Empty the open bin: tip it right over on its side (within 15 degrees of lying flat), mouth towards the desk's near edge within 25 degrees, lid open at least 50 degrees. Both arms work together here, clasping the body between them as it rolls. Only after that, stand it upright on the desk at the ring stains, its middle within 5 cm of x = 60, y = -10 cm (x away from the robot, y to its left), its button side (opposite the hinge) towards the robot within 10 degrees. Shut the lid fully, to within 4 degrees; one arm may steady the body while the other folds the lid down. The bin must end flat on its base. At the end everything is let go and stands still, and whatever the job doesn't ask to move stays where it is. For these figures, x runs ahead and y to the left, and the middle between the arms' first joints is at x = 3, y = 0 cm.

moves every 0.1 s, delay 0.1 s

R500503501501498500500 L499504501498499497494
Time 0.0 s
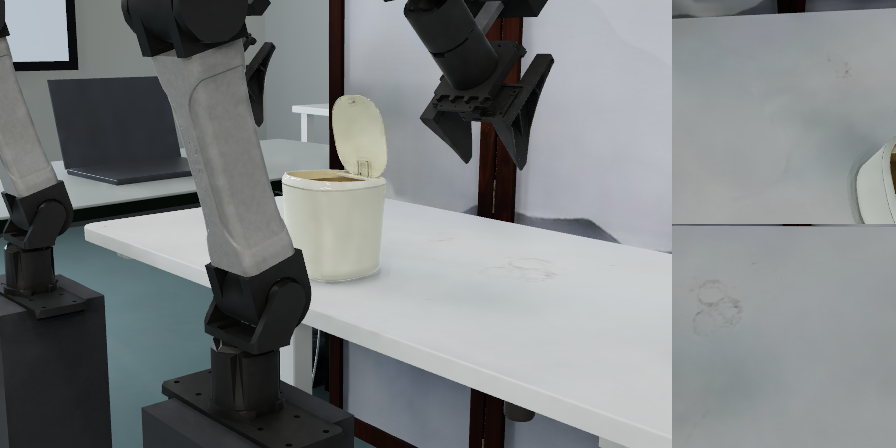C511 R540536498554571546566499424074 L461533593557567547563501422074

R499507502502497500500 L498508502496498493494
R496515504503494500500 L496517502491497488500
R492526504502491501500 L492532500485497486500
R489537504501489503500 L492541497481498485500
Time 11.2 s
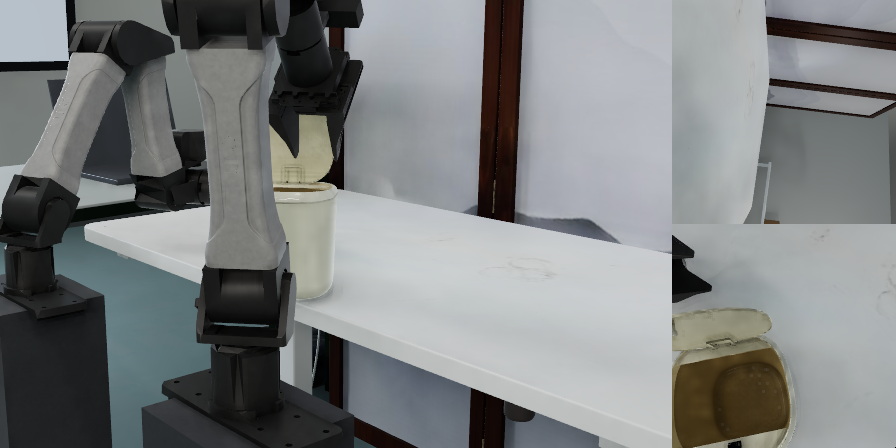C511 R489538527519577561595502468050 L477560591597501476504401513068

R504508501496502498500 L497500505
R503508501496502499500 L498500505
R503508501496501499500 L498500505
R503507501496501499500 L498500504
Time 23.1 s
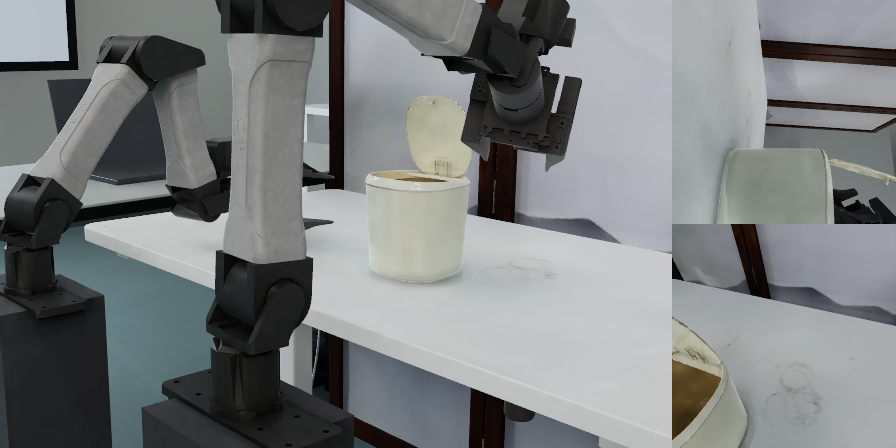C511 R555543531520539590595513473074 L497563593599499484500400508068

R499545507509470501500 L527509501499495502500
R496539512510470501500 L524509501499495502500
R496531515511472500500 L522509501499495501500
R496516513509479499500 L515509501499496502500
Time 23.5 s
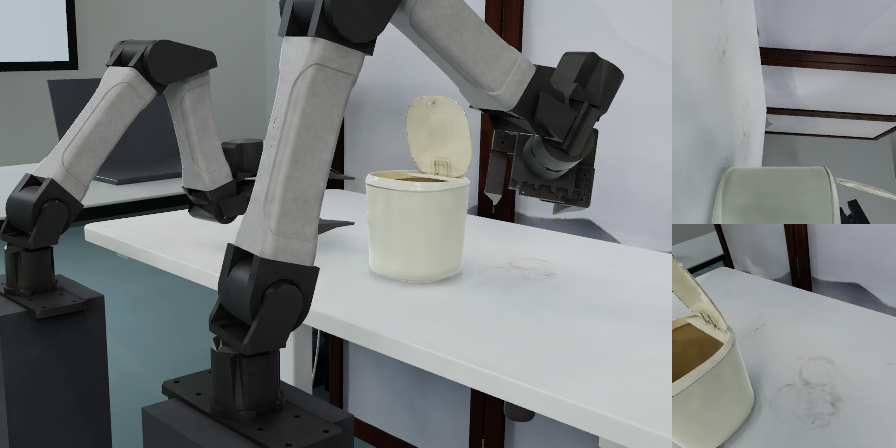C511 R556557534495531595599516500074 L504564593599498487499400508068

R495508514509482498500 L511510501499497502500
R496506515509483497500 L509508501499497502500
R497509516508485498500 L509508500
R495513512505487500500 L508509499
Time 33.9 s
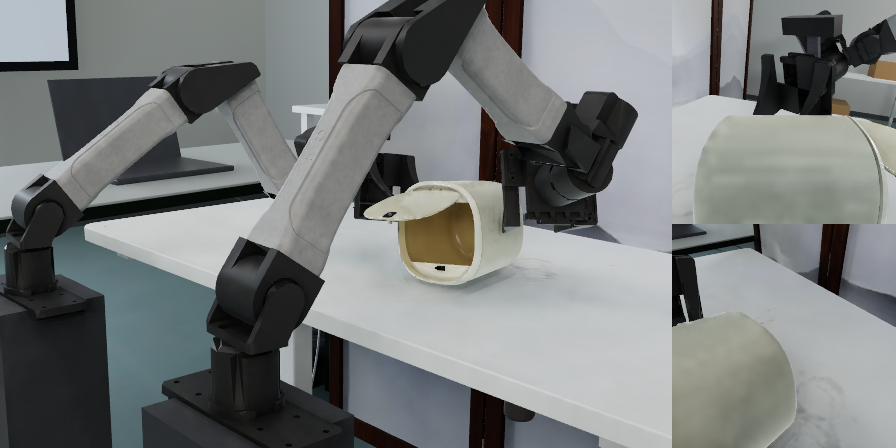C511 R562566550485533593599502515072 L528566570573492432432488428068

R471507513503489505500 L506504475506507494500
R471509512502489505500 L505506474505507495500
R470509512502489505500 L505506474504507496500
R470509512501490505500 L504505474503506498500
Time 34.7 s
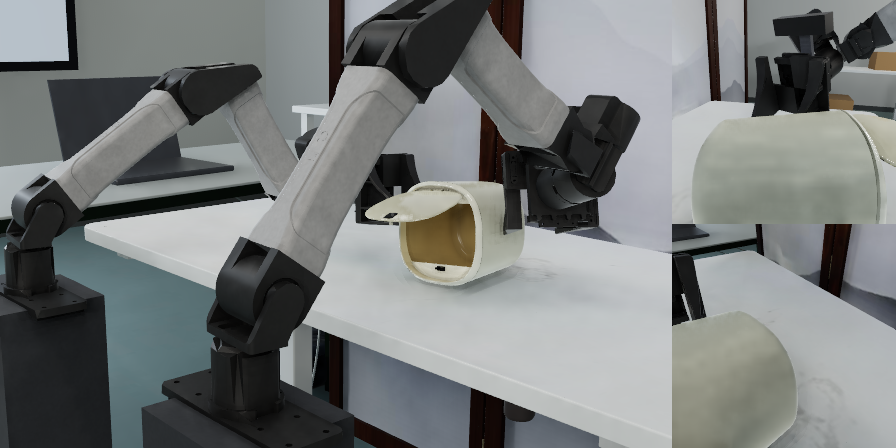C511 R562566550484532594599501516072 L528567571572492431431494428068

R470509512501490505500 L504505474502506499500
R470509512501490505500 L504505474501506499500
R470509512501490505500 L504504474501506500500
R470507512501490506500 L507501474498505501500
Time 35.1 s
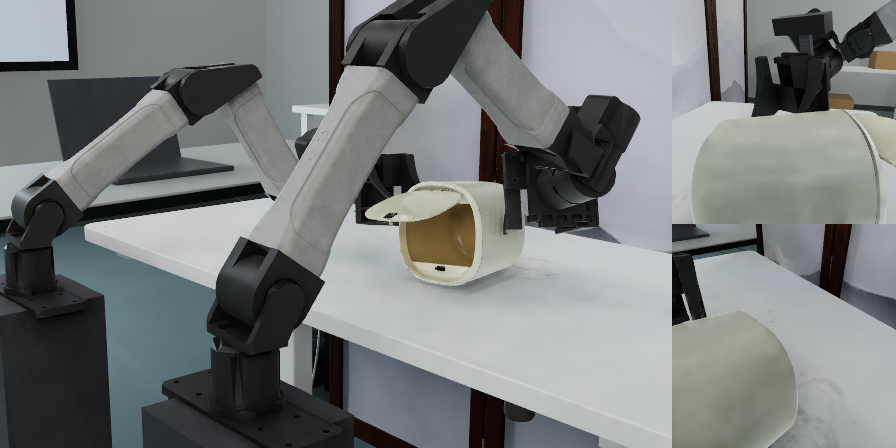C511 R562566550484532594599501516072 L528567571572492431431495428068

R470505513501490506500 L511497475495504503500
R473499514501490507500 L515490476489504507500
R474492514500490507500 L518482477483503510500
R475485515501490506500 L519476477478502513500
R476479516503489505500 L519471478476502514500
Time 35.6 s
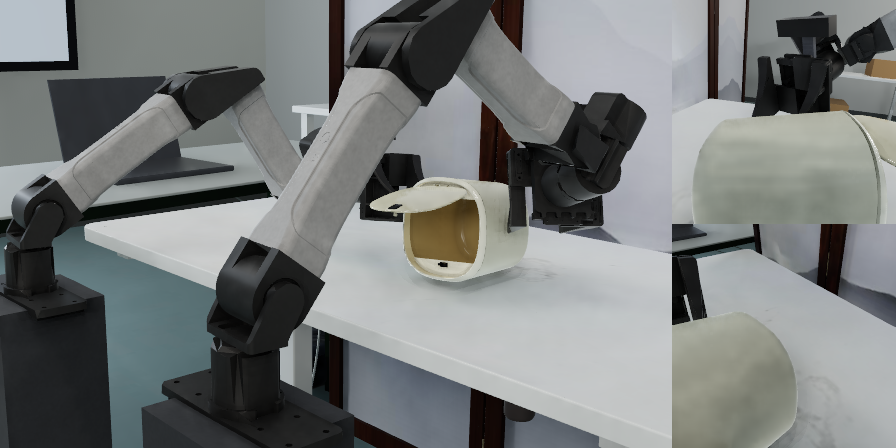C511 R564565550485534593599504515072 L530565571572491431431482430068

R476477517504489505500 L520468479475501513500
R475477518504489505500 L520468479475501513500
R475483517503490506500 L519472479475501514500
R475488516502490506500 L520476480475501514500
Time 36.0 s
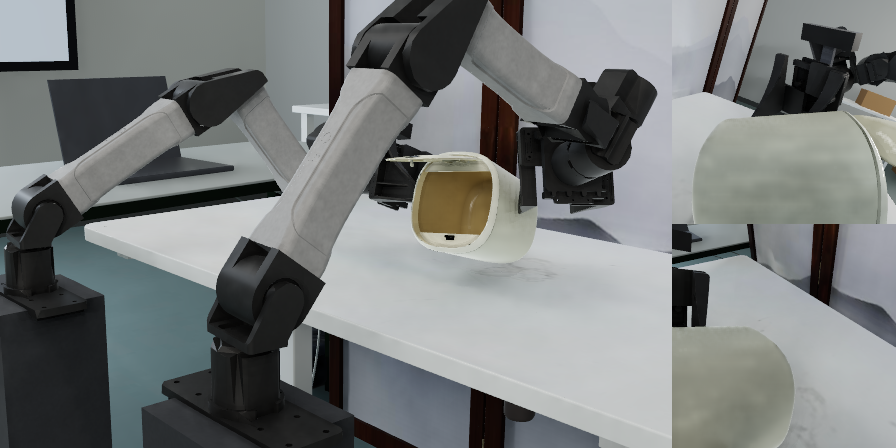C511 R568557551486533593599502514072 L533559571574487434435459436068

R475494516501491507500 L520480480475501514500
R475497516501492507500 L520483481474500514500
R476499516501493507500 L521483482474499515500
R477499516501494507500 L521482483474499514500
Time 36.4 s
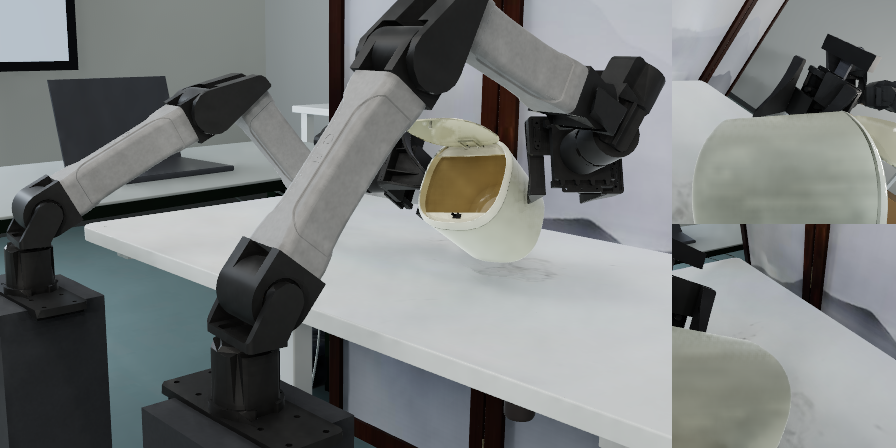C511 R571556551489534593599501511072 L536558571576485436444436448068

R477499516501494507500 L521482484476498513500
R477498516502493507500 L521483485476497513500
R478499517503493507500 L522484485476497514500
R478499517503493507500 L522486486477497514500
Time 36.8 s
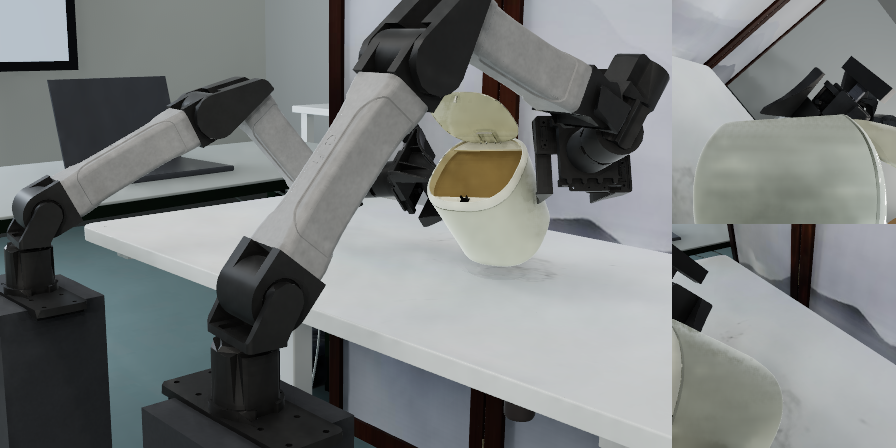C511 R575556551494535594600500507071 L539557571580485442457418462068

R478500518503493506500 L522489486478496514500
R479500518504492506500 L521491486478496514500
R479502518504492506500 L521495485479496514500
R479504518504492506500 L520498485480497514500
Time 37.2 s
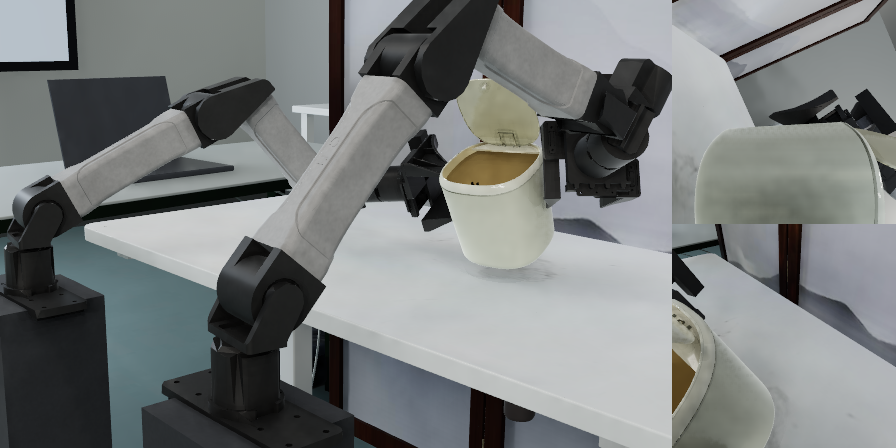C511 R578558551497535594600500503071 L543558572585488449474406479068

R479509518503491506500 L520503485480497515500
R479511518503490506500 L519506485482497514500
R477507518504490505500 L516504484486498510500
R475505518504490505500 L514503483490499506500
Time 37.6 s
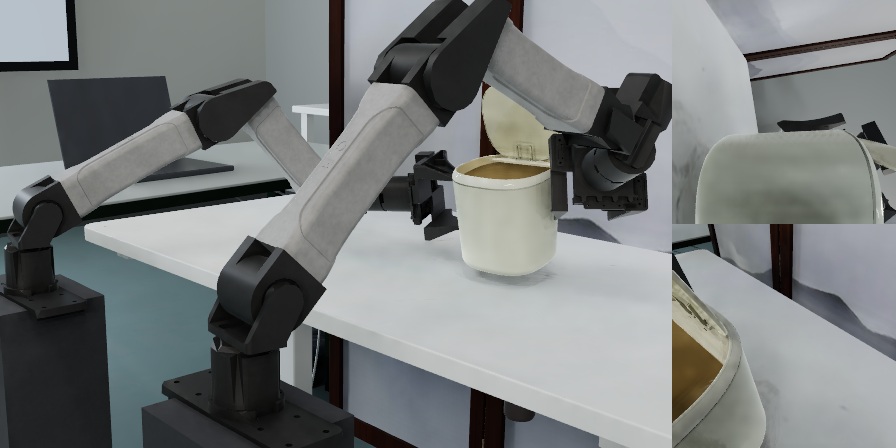C511 R581563551498536593600501502071 L546562573589494455490401495068

R474503517504489505500 L512502482492500504500
R473505517503489505500 L511503481493501504500
R473505517504489505500 L510504480494502504500
R473503517504489504500 L509502479495502503500
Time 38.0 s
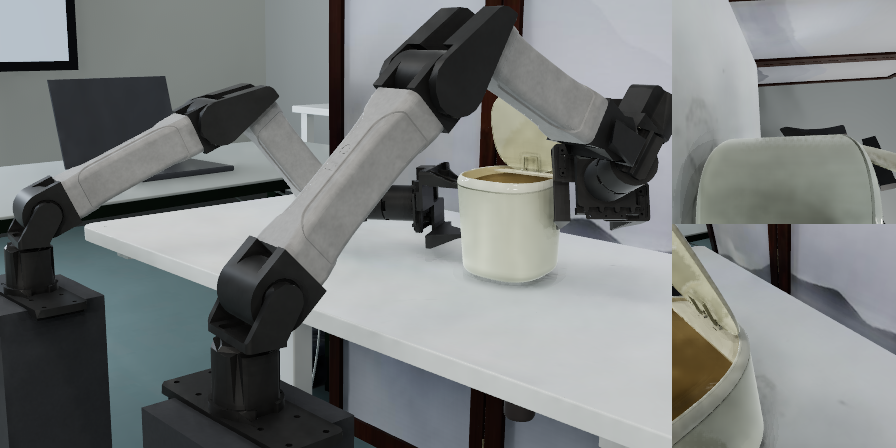C511 R581566552498536593600501502071 L547565574591495458495400501068

R473502516504489504500 L508501478497503502500
R472505516503490505500 L508503478497503502500
R472505516503490505500 L507503477498504501500
R471505515503489505500 L507503477498504501500
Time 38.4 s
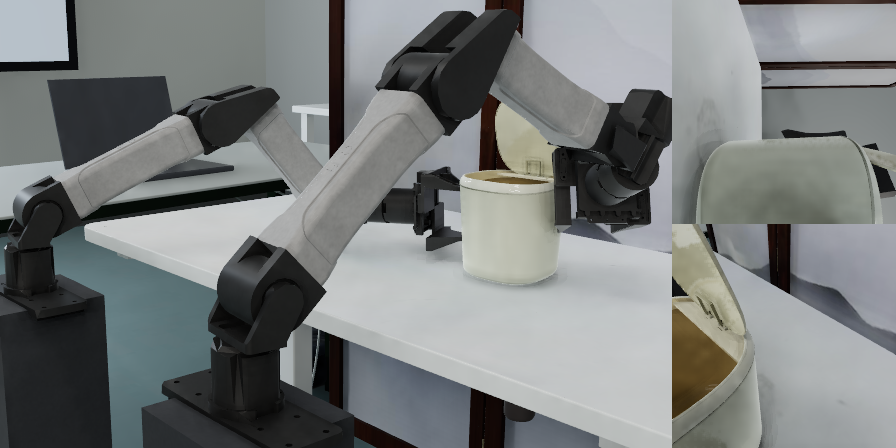C511 R582566552498535594600500502071 L548565575591496460497400503068

R471504515503490505500 L506502476499504500500
R471504515503490505500 L506502476499504500500
R471504514503490506500 L505502476499505500500
R470504514502490506500 L505502476499505500500
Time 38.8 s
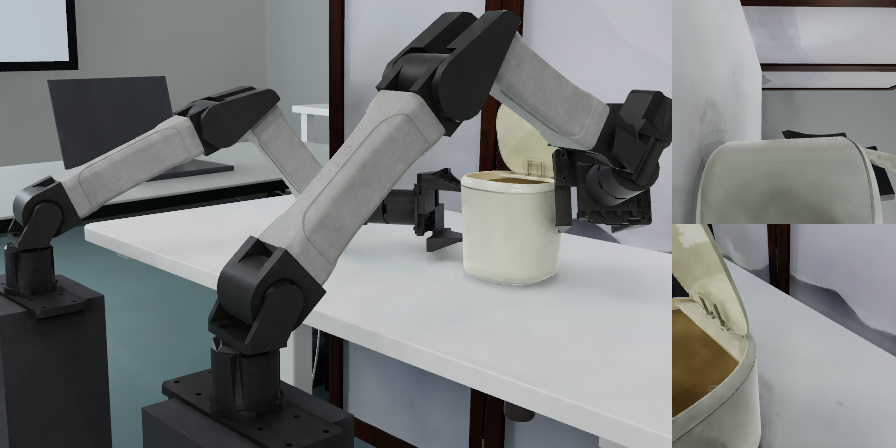C511 R582566552498535594600500502071 L548565575592496460497400504068

R470504514502490506500 L505502476500505500500
R470504514502490506500 L505501476500505500500
R470504514502490506500 L505501475500505500500
R483505506501494504500 L503502485500503500500
R497507499500498501500 L501502495500501500500
R502507495499500500500 L500503499499500500500
R506507492 L496502503
R510506488 L491502507
R511491489501500506500 L485500512
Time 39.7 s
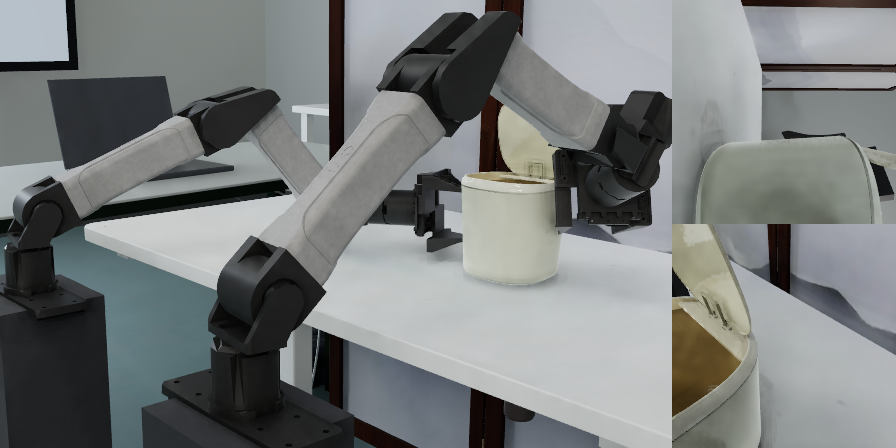C511 R582567552497535594600501503072 L548565575592496460497400504068

R514476488502500511500 L479499515
R517462489504501512500 L474500518
R515454494507503513500 L470492520
R511454499508505517500 L467481519
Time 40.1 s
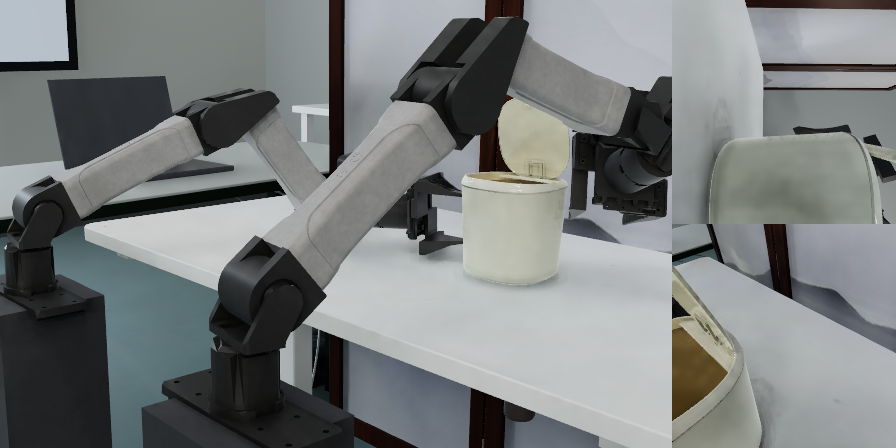C511 R587557550494532594599512502072 L544567577591496460497400504067

R504469500505504517500 L470480517
R501473502505506520500 L470475516
R502472504506509520500 L470469512
R503475503506509518500 L474467507
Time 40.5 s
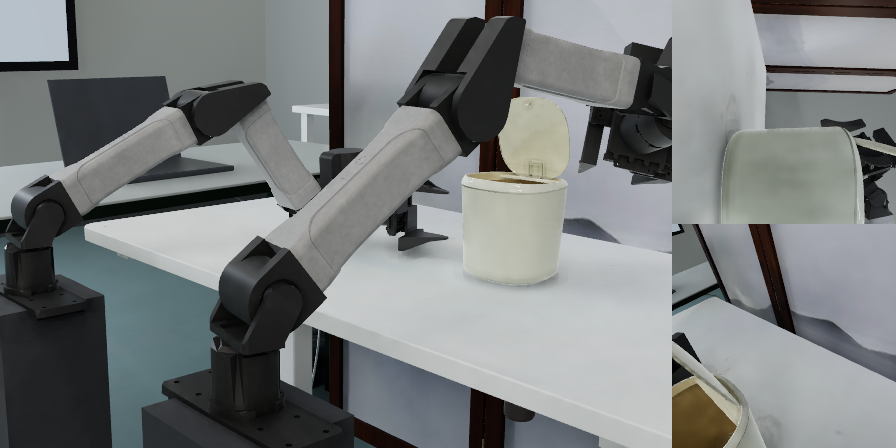C511 R588545552495524597597526499072 L536566582592498461500400506067

R500469505506510520500 L477466506502501497500
R497462508507512521500 L478468505501501498500
R497466506506511517500 L481473503
R494462508507511519500 L485478503
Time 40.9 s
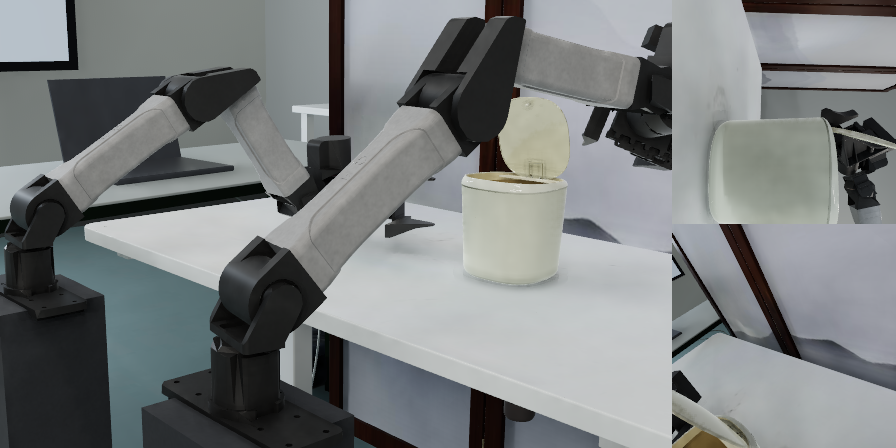C511 R590538555500516599591541493072 L532561583592497460499400505067

R490456513508511520500 L489481503
R489458512507509517500 L490483502
R485459519508506517500 L490483502
R484461525509504518500 L490483502
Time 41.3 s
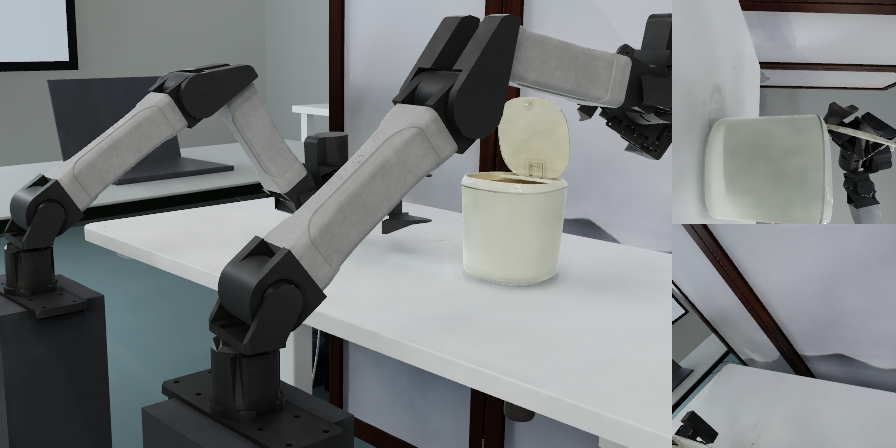C511 R587532560504510599582557491072 L531560583592497460499400505067

R486466522507503515500 L493484503
R480470522506502513500 L496488502
R475481521504501512500 L498495500
R480490516502501510500 L499501499
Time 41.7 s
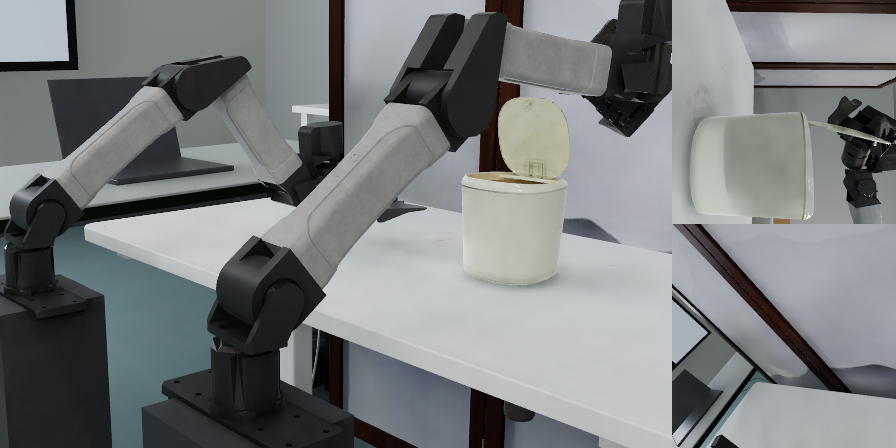C511 R580523569502504600574567496072 L529556584591496460497400504067

R476492510500502507500 L499503499
R473486504501504503500 L500502500
R475487497500505500500
R478482492501504497500
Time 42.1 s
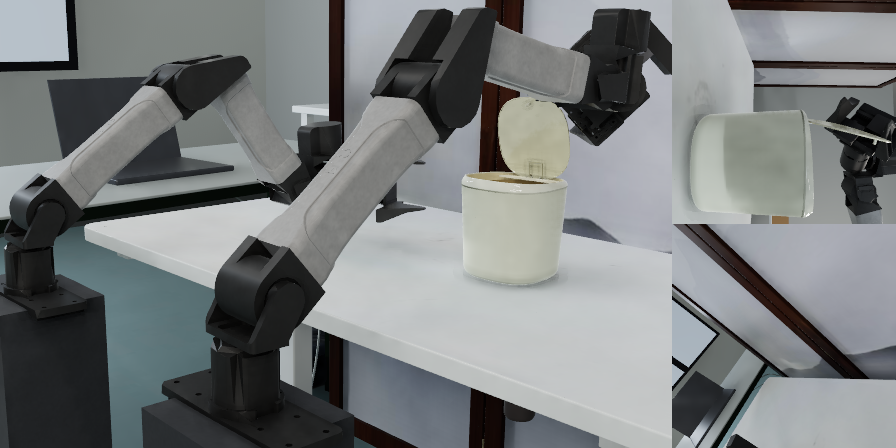C511 R572528573501507600568573494072 L529556584591496460498400505067

R482483488500504495500
R484488485499503495500
R485494486497503494500
R484498488496502493500
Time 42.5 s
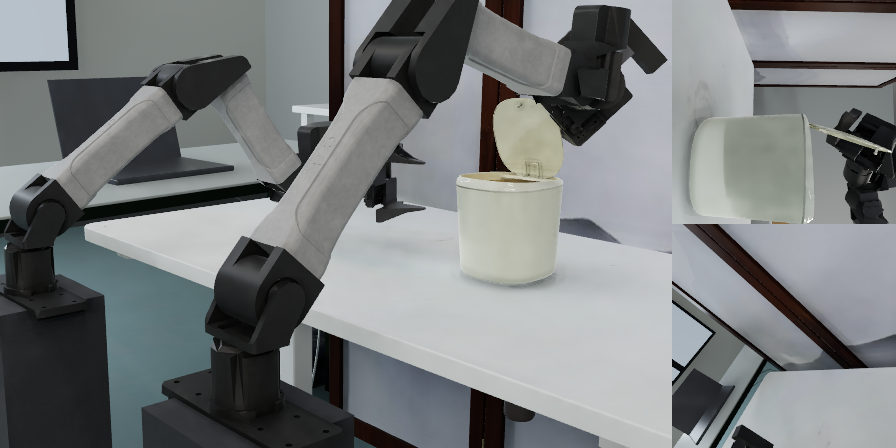C511 R567528570502509600569572492072 L529556584591496460498400505067

R482500489494502492500
R480501490492501491500
R479502490491500490500
R479502489491500488500
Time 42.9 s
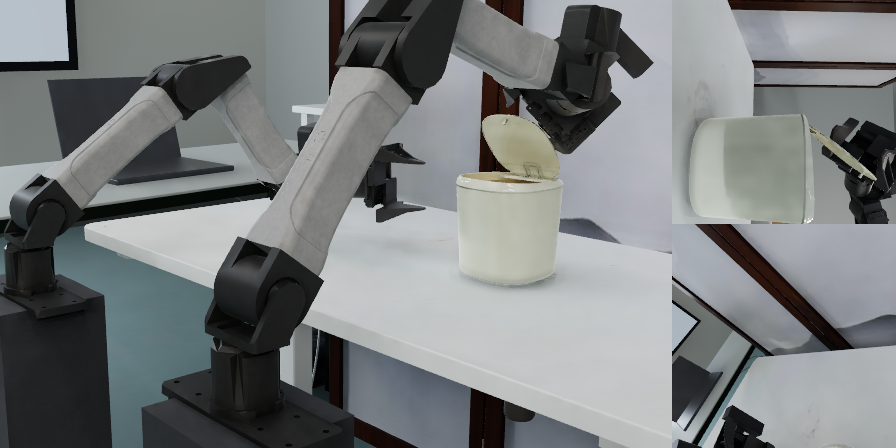C511 R562532567502519598571569485072 L529556584591496460498400505067

R475504483488500486500
R471507478486499485500
R472508476485498481500
R477507478485497479500
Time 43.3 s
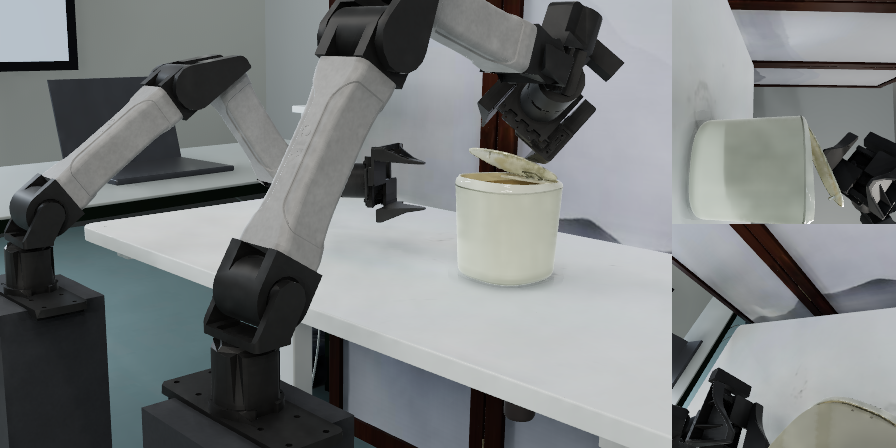C511 R552538562500536593576561477072 L529556584591496460498400505067

R487503483490498482500
R494507488490497481500
R496511489488497482500
R498507491490497484500
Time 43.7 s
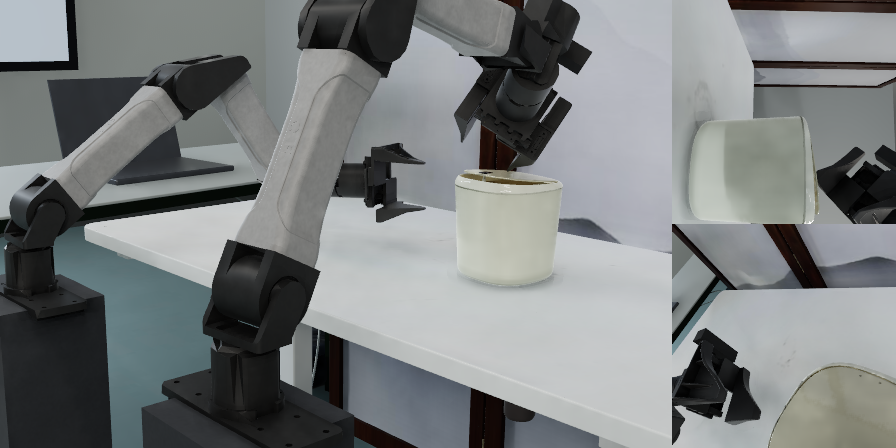C511 R547544558499549587584548474072 L529556584591496460498400505067

R502502496494498486500
R503504496495499489500
R503507495496500492500
R502509496495500493500
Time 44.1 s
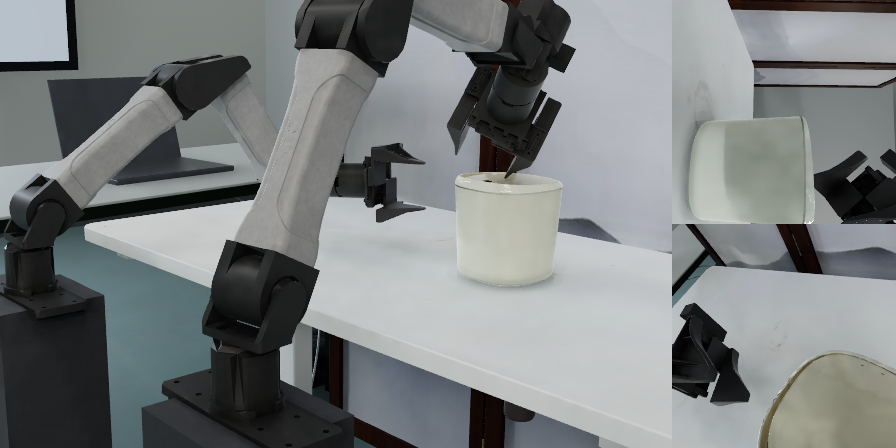C511 R546544558500552586589539477072 L529556584591496460498400505067

R502509495496501495500
R502511495495501496500
R502514495495502497500
R502516495494502497500
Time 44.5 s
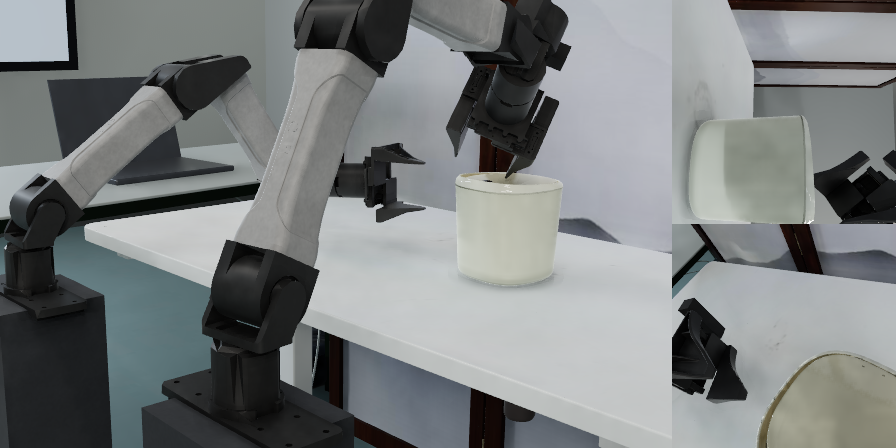C511 R546545558500552585591536478072 L529556584591496460498400505067

R502517494494502498500
R502516494494502498500
R502516494495502499500
R502516494495503499500
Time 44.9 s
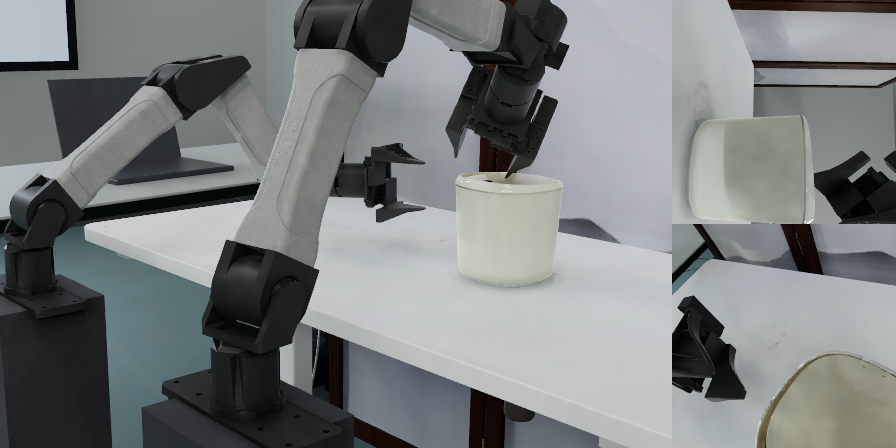C511 R546545559500553585591535478072 L529556584591496460498400505067

R502516494495503499500
R502516494495503499500
R502516494495503499500
R501516494495503500500
R501516494495503500500
R500495492498503497500
R498474490502503493500
R495455487505503491500
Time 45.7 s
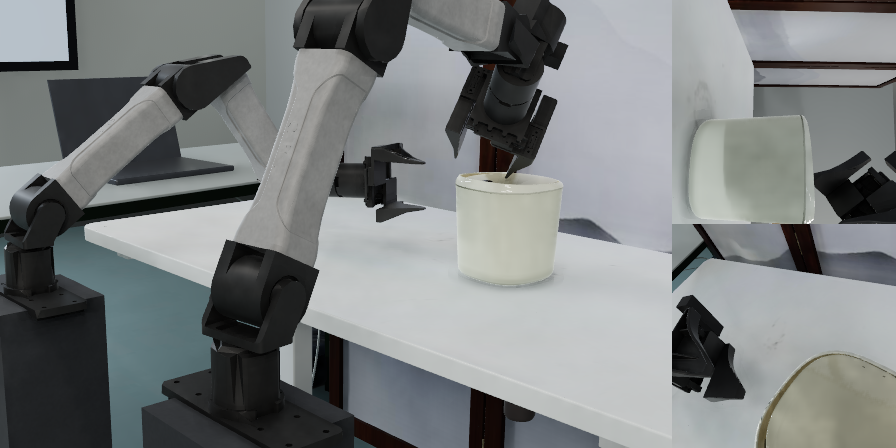C511 R546545558502553584591533477072 L529556584591496460498400505067

R492437484509502488500
R490428484511501487500
R488431483511500488500
R491455487508500492500
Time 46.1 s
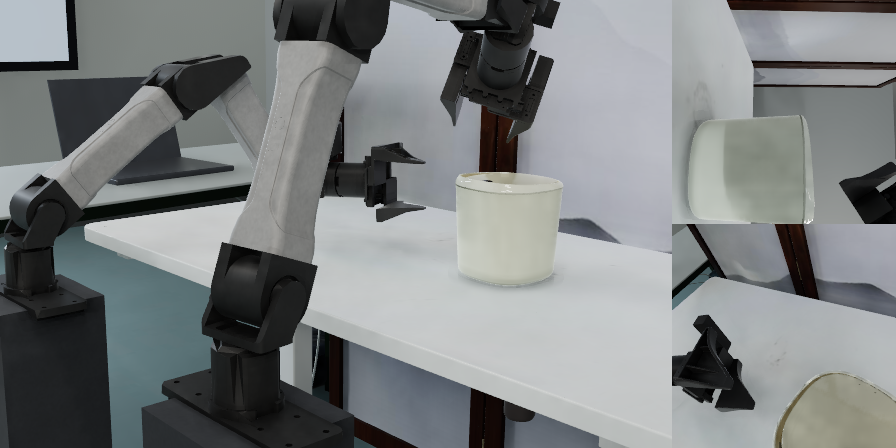C511 R545528555508545589594526478072 L529556584591496460497400504067

R495476491504501495500
R497488494502501497500
R497491494
R497491494
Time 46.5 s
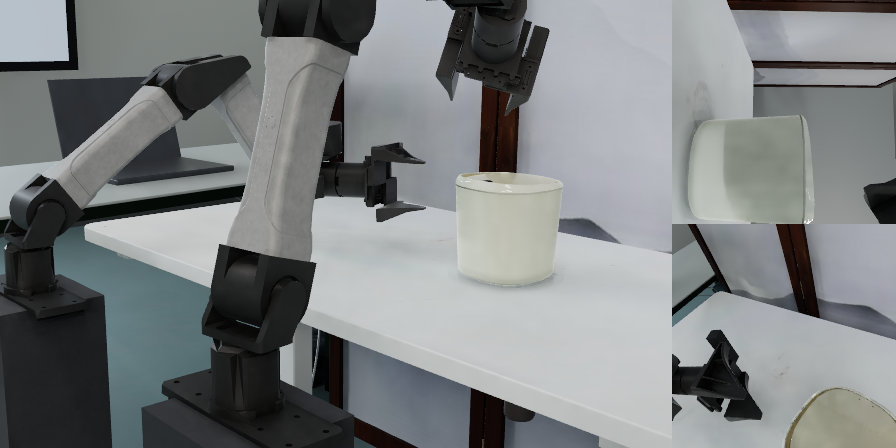C511 R544524555509543590595524479072 L529556584591496460497400504067

R497491494
R498491495
R498490497
R499493498
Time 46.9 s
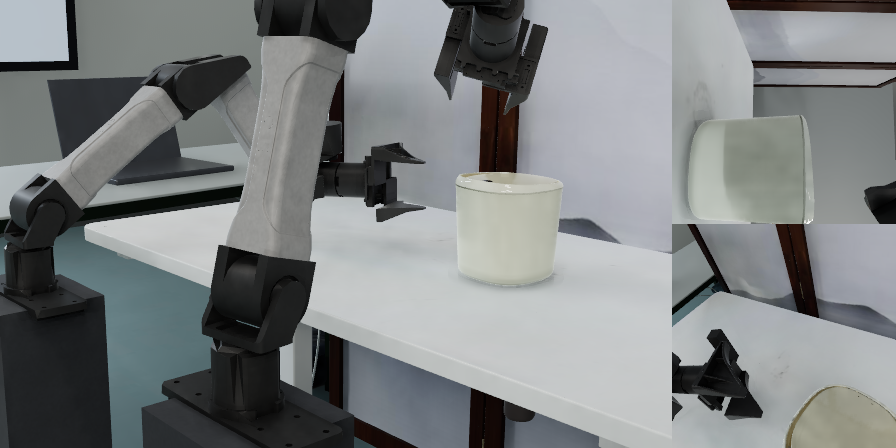C511 R543522553510542590595523478072 L529556584591496460497400504067

hold
R500502500
R501504500
R501502501
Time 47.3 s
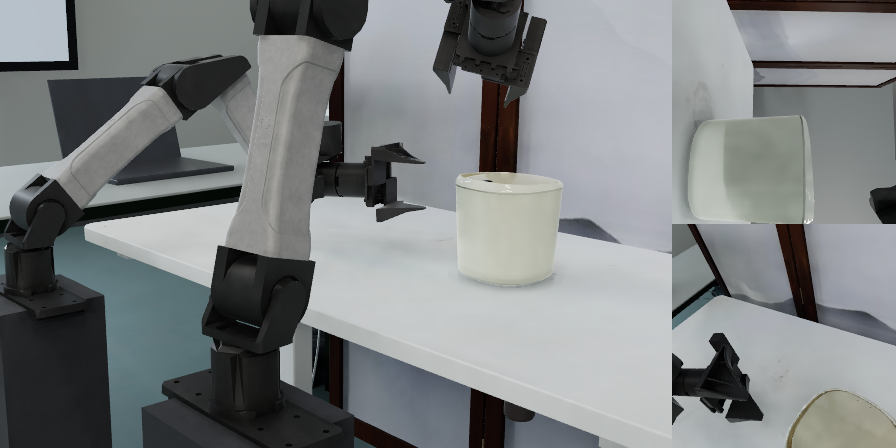C511 R543521553511542590595522478072 L529556584591496460497400504067

hold
hold
hold
hold
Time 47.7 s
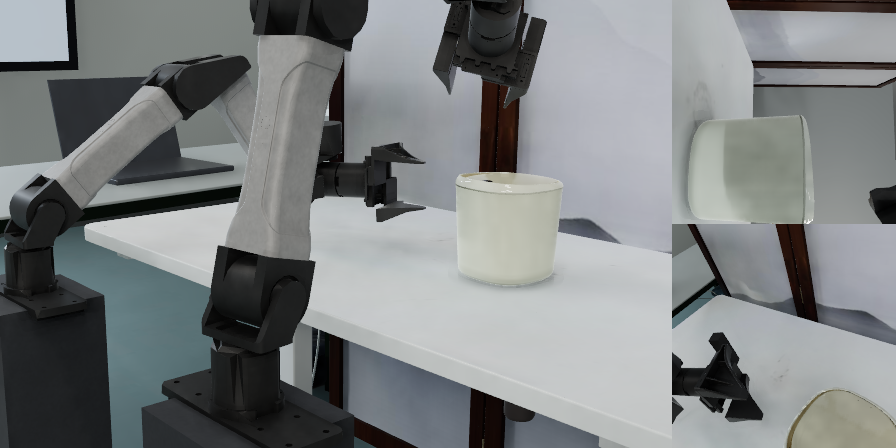C511 R543521553511542590595522478072 L529556584591496460497400504067

hold
hold
hold
hold
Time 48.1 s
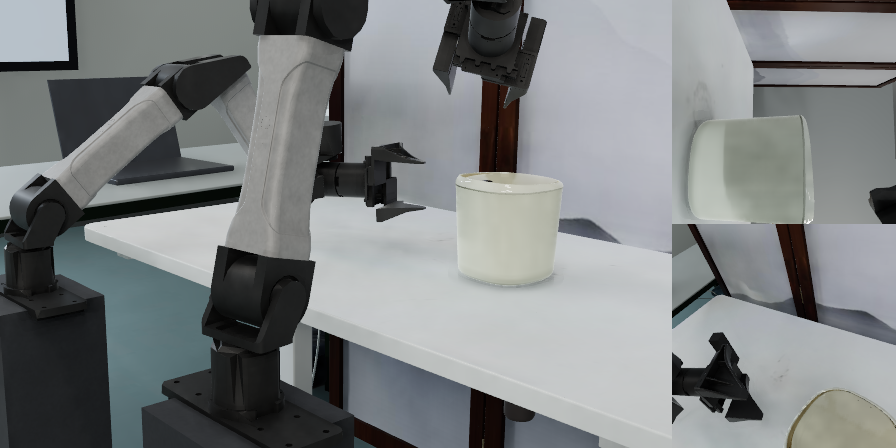C511 R543521553511542590595522478072 L529556584591496460497400504067

hold
hold
hold
hold
